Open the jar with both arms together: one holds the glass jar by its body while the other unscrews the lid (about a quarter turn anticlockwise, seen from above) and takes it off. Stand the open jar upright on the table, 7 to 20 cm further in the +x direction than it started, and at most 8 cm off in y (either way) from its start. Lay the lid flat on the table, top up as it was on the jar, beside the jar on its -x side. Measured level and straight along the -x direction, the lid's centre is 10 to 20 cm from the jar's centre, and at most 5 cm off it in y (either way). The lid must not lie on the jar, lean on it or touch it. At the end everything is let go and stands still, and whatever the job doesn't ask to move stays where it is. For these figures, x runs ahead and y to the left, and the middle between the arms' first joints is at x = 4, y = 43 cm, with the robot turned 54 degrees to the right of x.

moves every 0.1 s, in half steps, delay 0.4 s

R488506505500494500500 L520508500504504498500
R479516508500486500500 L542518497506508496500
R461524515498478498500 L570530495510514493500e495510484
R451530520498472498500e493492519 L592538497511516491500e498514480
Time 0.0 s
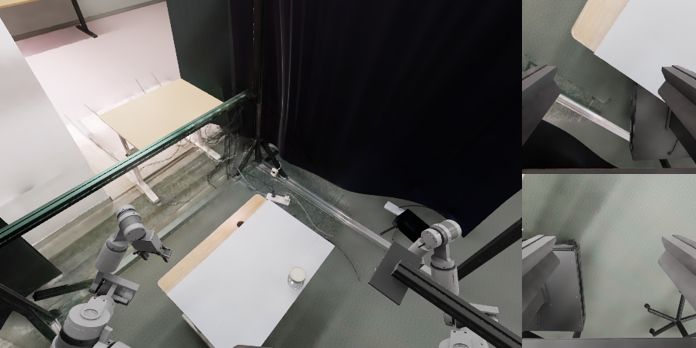C548 R633776361499600503600501493076e664742318 L398775379504600502599496489075e366746342

R440536527500466500500e494492521 L606546494513520491500
R436540529500462498500 L618548495515522489500
R432542527500462498500 L622550494517522487500
R432542527498462498500 L620550495517522489500
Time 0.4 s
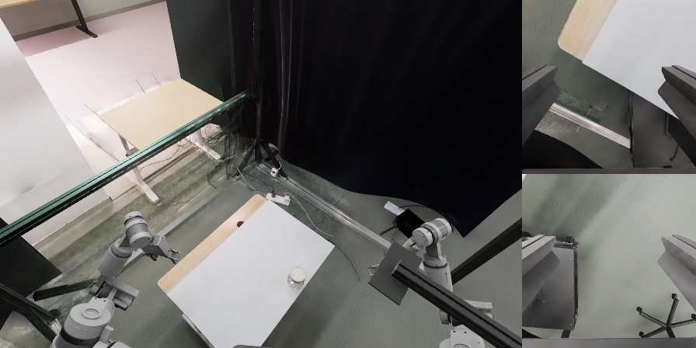C548 R626779364499600502600501505076e661742320 L409779380508599507598494482075e367748340

R436542527498462498500 L618550495515522489500
R436542529500462500500 L618550497515522489500
R434544527500462500500 L620554497517522489500
R434544525500462498500 L620554497517522489500e538534453
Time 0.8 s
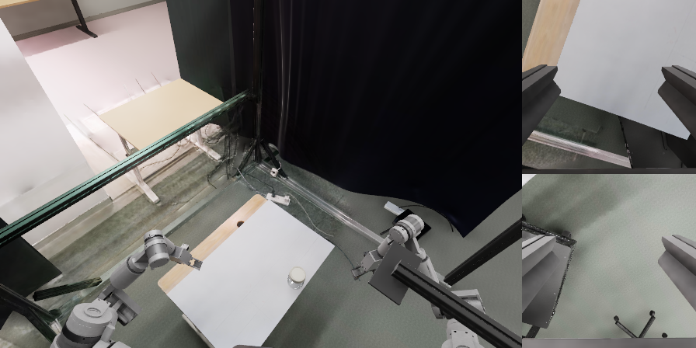C548 R612787370499600502594500533076e656742325 L434789379518597518593490465075e372754334

R436544525498462498500 L616552497515522489500e539530457
R434546527498462498500 L620552497515522487500
R436550525500462498500 L618554499517522487500
R438550525500462498500 L618554499517522489500
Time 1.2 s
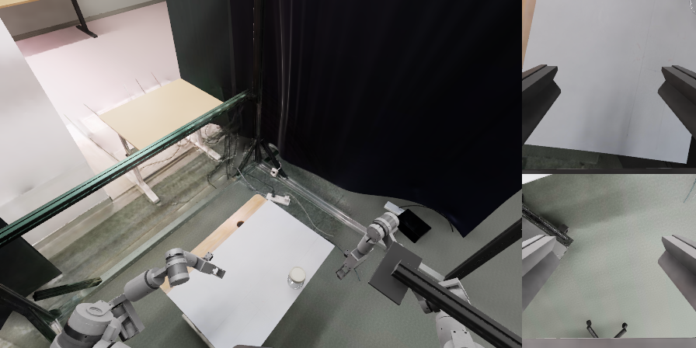C548 R598796377499600501580500559076e647743330 L460799379529592526585488448075e379760327

R440552525500464498500 L618556499517522489500
R438554523500462500500 L619556503517522489500
R441558521498462500500 L617558503517522489500
R445558518498464498500 L615554505517522489500
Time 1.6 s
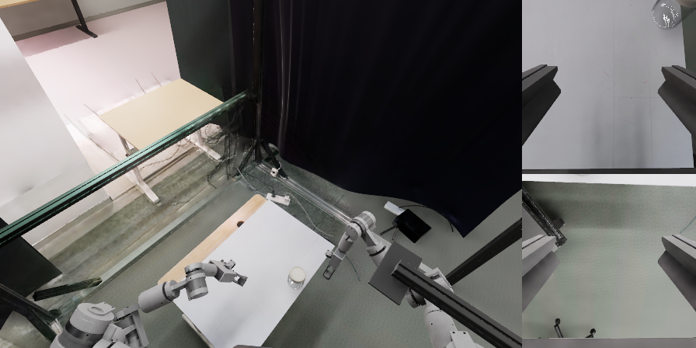C548 R585804382499600501562500578076e638743334 L482808380541586531575488435075e386765321

R455554514500468498500e444510498 L613558509515522489500
R463552509500472498500e451512492 L613560513517522487500
R476542502500480500500 L595554513515518489500
R486532499500486500500 L581550512511516491500
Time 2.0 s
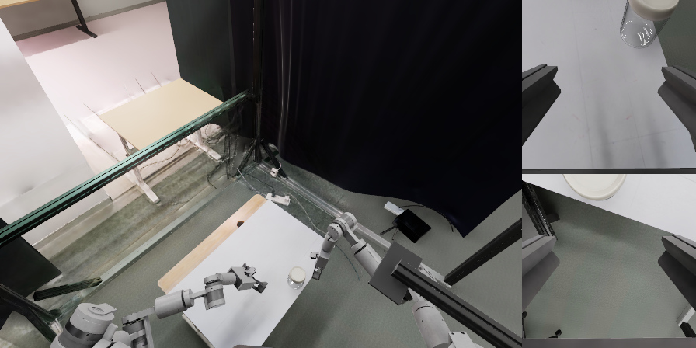C548 R571817388499600500534500594076e626742338 L510822380554577534560492421075e395767318

R496518498498492498500 L557540514510512493500
R502508498 L541528511508510495500
R504504498 L520516502504506498500e515490515
R504504496e497510490 L506504500
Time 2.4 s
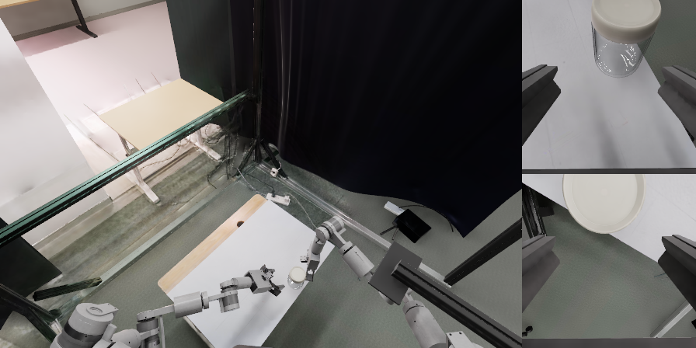C548 R563826390499600500516500599076e618744338 L530833383564569534549497413075e406766320

R504504498e495510490
R502504498
L500504496
L500502496
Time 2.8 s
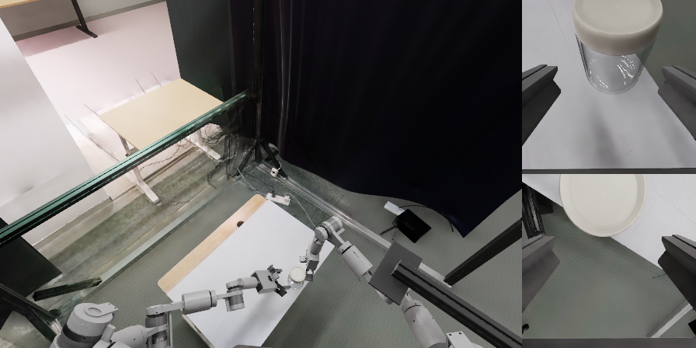C548 R563827391500600500513500599076e616743338 L539840386569565532542500409075e413763323

hold
hold
hold
hold
R502514496 L510510501
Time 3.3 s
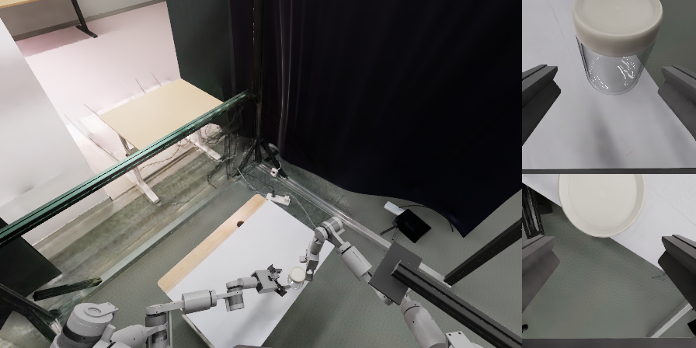C548 R563828391500600500513500599076e615744337 L539840386569565532542501409075e413763324

R501530492 L520520500
R499542492 L528526502
R496546494 L533526505
R494538496 L529518506
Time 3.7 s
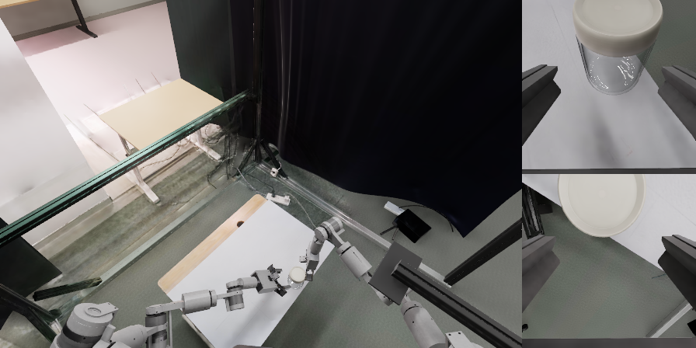C548 R563828390500600500513500599076e615745337 L539840386569565532542500409075e414763323

R492528499 L520512504
R496514500 L510506503
Re495508492 Le501494510
Re495506492
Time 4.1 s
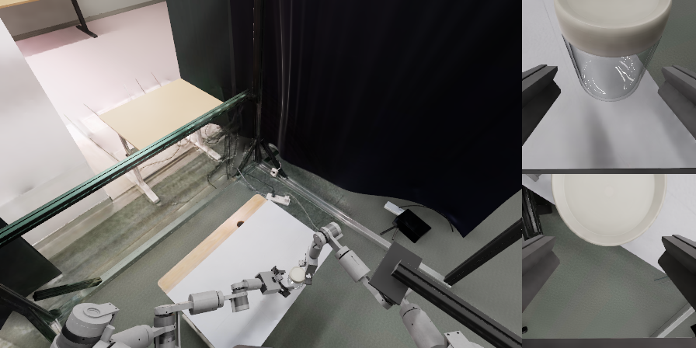C548 R562836389500600500513500599076e614747335 L544845387569565532542501409075e421761323

hold
hold
hold
hold
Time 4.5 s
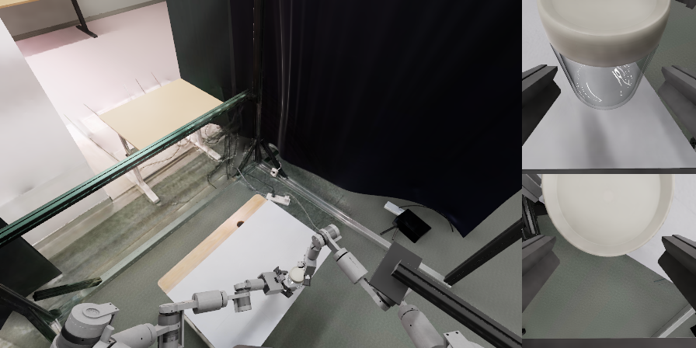C548 R562839389500600500513500599076e612748334 L547846387569565532542500409075e425760324

hold
R494502500 L508504505
R490506503 L515508511
R488504503 L515504509
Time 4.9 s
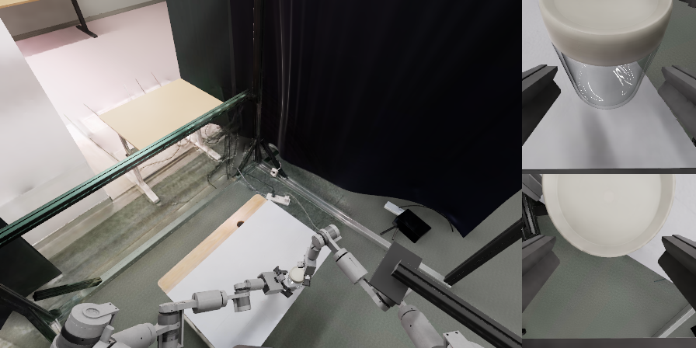C548 R562839389500600500513500599076e612748333 L546846387569565532542501409075e425760324

R488500503 L515498507
R488500501 L508498503
R490500501
R492498501500500500460 L500500500500500500460
R496498500500500502460 L500500500500500500460
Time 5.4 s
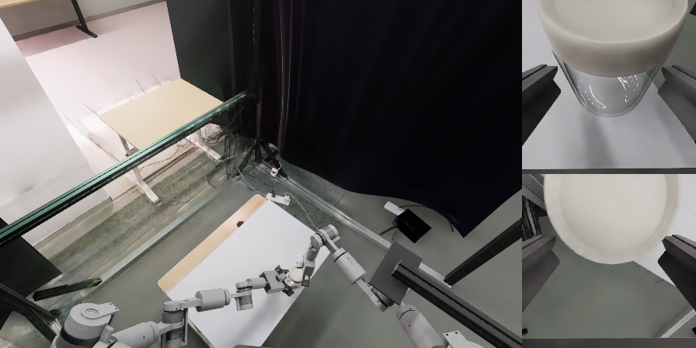C548 R560840389500600500514500599076e610748334 L548848389569565532542500409075e429758325

R496500498500498502460 L500500500500500500460
R496500498500498500460
R498500498500498500460
hold
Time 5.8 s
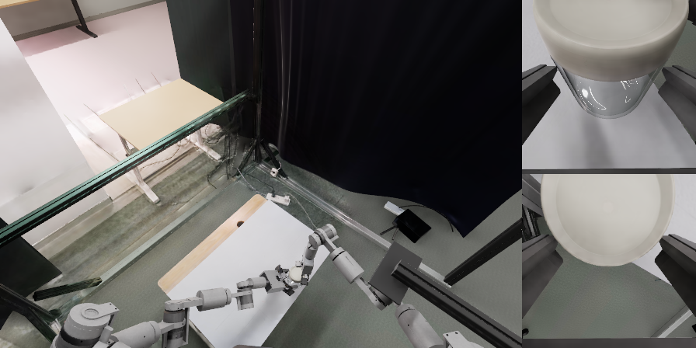C548 R560840390501600500515500599072e609747334 L549848389569565532542500409075e430757326

R496500498
R496500500
hold
R496500498
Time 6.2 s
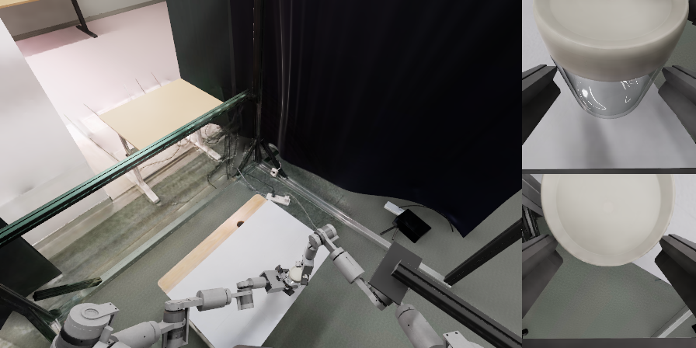C548 R560840390501600500515500599072e609747334 L549848389569565532542501409075e430757326

R496500498
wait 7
R498500500500492502490
R498500502500486502490 L500502500
R498500504500478500490
R496500504500472500490
R496500506500464500490
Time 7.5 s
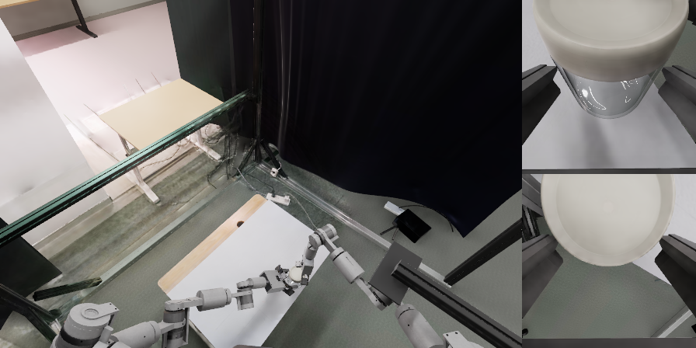C548 R560840390501600500514500599072e609747334 L549848389569565532542500409075e430757326

R499500508500458502490 L498498498
R499498508498450502490 L498498498500500500505
R497498508498446500490
R495500512500442500490e486494503 L498500498
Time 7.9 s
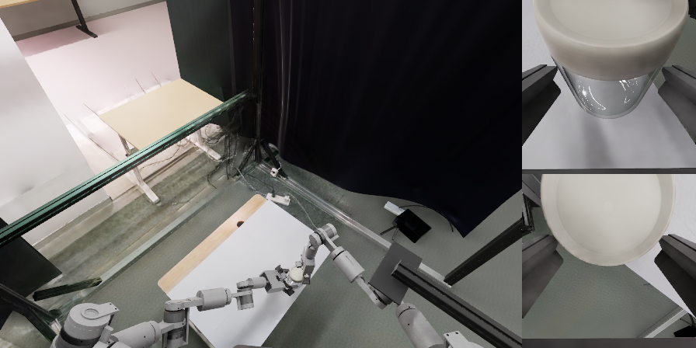C548 R560840392501600501498499600071e609746335 L549848389569565532542500409075e430757326

R493500513500440500490e486496503
R491500511500438500490 Le495496510
R489498511500438502490 Le495494512
R489498509500438502490
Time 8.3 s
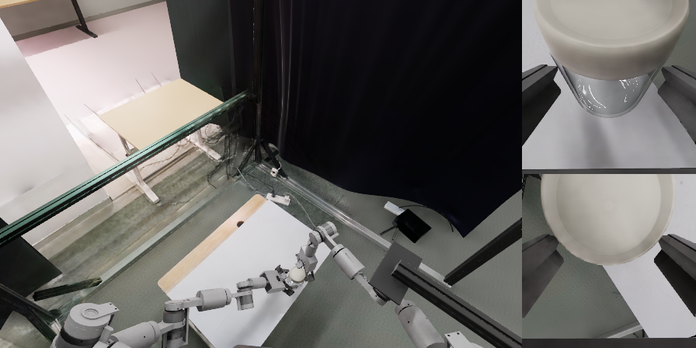C548 R560840394500600501459499591070e609744337 L549848389569565532542501409075e430757326

R487500507500438500490
R486500505500440500490
R486498505500442500490
R488498503500454500490e478496498
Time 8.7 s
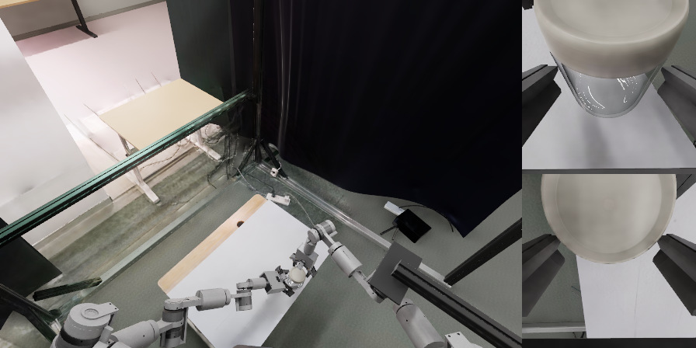C548 R558839396500600501421499561069e606742339 L549848388569565532542501409074e429757326

R488498501500462500490e478500496
R494502498498480500490
hold
hold
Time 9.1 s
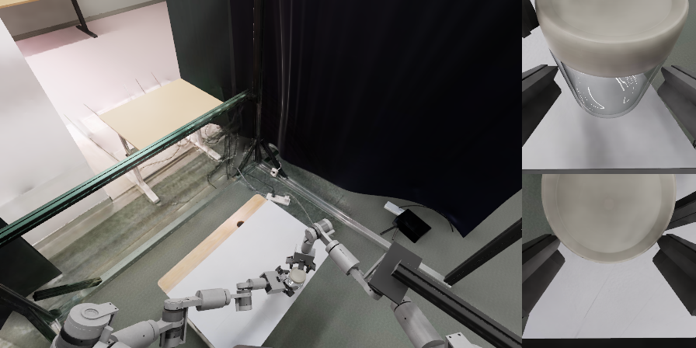C548 R555839398499600501402499521069e604740340 L549848388569565532542500409074e429757326

hold
hold
R498500502500492500490
R496498504500484500490
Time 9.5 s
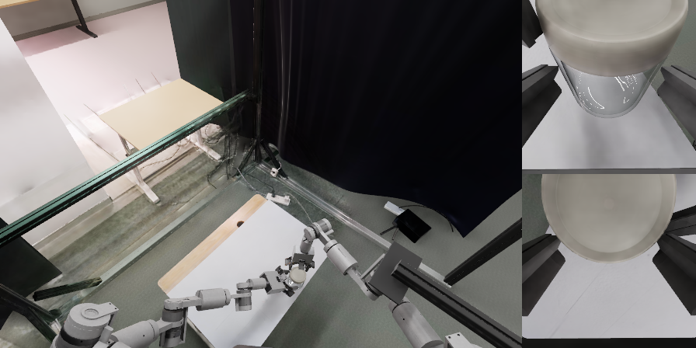C548 R554839398499600501400499508069e601740340 L549848388569565532542500409074e429757327

R494498502500486500490
R494498502500488500490
R496492500500492500490
R498486500500494500490
R500472500
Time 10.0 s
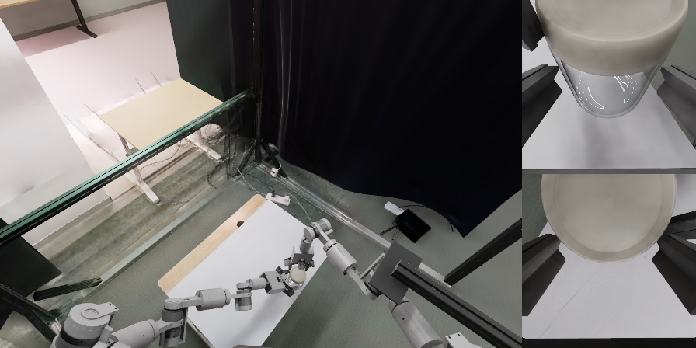C548 R554839398499600500400499501069e601739340 L549848388569565532542500409074e429757327

R500460500
R500460500
R500464502
R500480502
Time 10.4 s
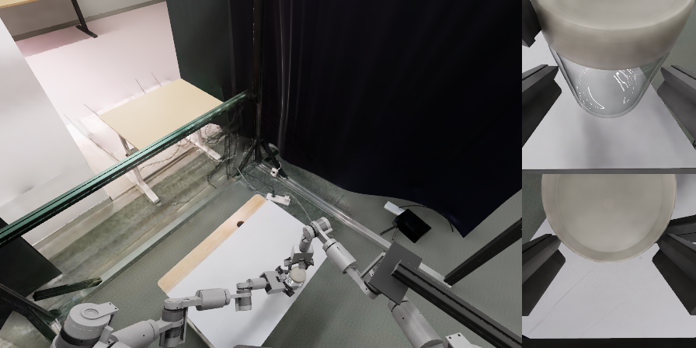C548 R553837398500600500400500495068e601738341 L549848388569565532542500409074e429757327

R500494502
hold
hold
hold
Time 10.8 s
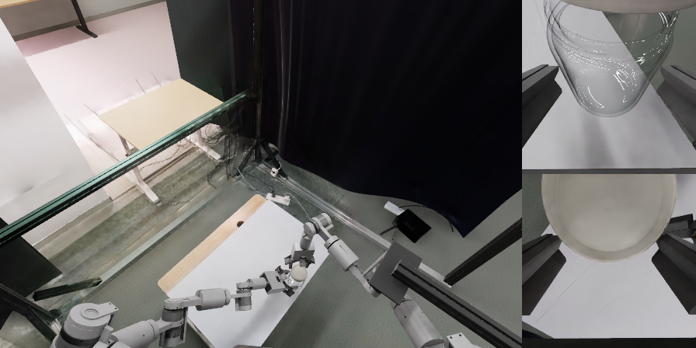C548 R553830397500600500400500494068e603737342 L549848388569565532542500409073e429757327

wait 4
R508490501500526500490 L496504498500500500514
R516480503500552500490 L494508496
R533482505500568500490 L490506495
R545488509500580500490 L485502493
R549494508500584498490 L488480495
R549496510500584498490e515518485 L492460497498500504500
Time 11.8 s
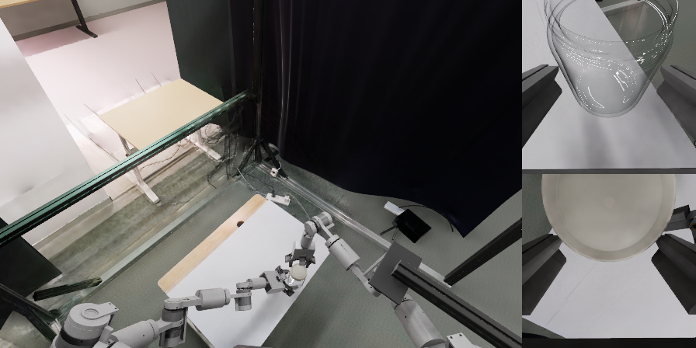C548 R554828398499600500400499509067e604737342 L549848389569565532542500409073e428757327

R547500510500582500490e513518483 L496444504497500508500e472476554
R549502508500584500490 L503432512495500510500
R539502507500564500490 L508434529497500512493
R528502504500546500490 L515438541495500512493
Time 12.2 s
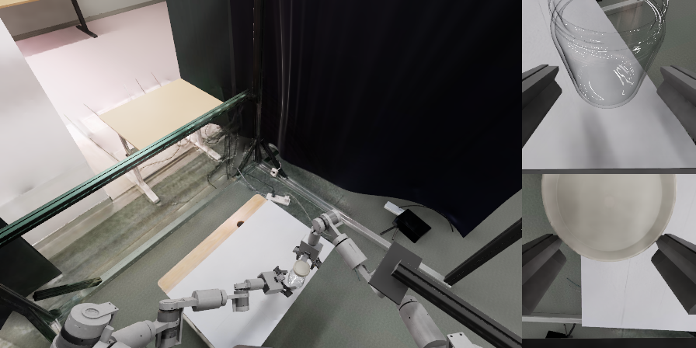C548 R562825400500600500424500565067e609739341 L546846387569565532542500409073e424758328

R514502501500524500490 L517466543495500510480
R504500502 L516488547495500510486
L512510531496500506478
L514520519496500504488
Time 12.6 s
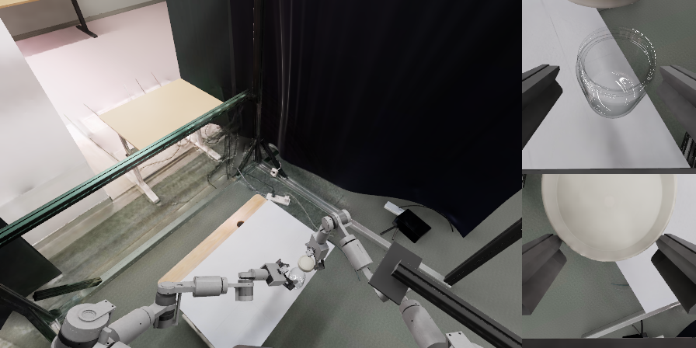C548 R571825402500600500469499595067e612742339 L547833391563572530542500409070e423750339

L508526505498500502479
Re489506493 L508522499498498500489
Re489506493 L502514500500500500468
L502504500500500500476e503490508
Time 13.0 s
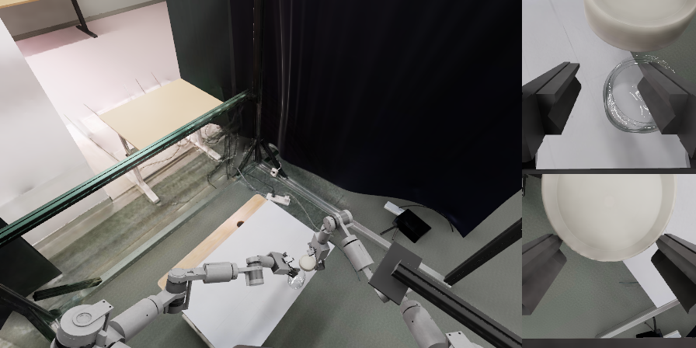C548 R572825402500600500476500597067e613742338 L550831399558576527542501409042e432741345

L500502500500500500488e501490510
hold
hold
hold
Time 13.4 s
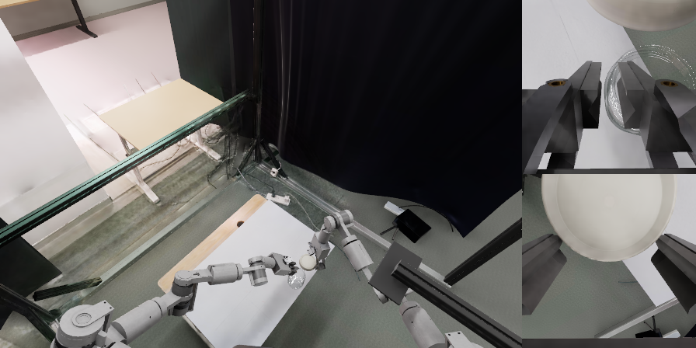C548 R572825402500600501476499597067e612743338 L551835400558577527542500409007e437740343

hold
hold
L496494502
R500500498 L492488505
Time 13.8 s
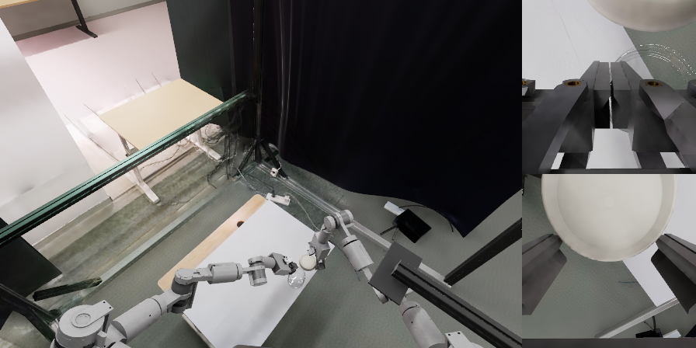C548 R572825402500600501476499597067e612743338 L551835400558577527542500409001e437739344

R498500496 L475486516
R496500496 L462486525
R490500495 L445488538
R487500493 L435490543
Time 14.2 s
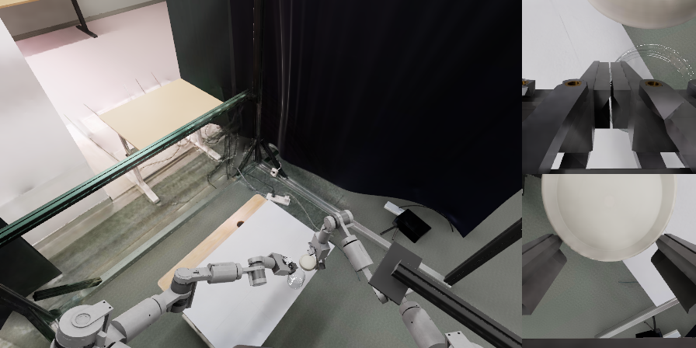C548 R573825402500600501476499597067e611743338 L550835400557577527542500409001e436739345

R479500486 L429494546
R473500482 L429498546
R470502480 L431502545
R470504480e475512486 L431504545
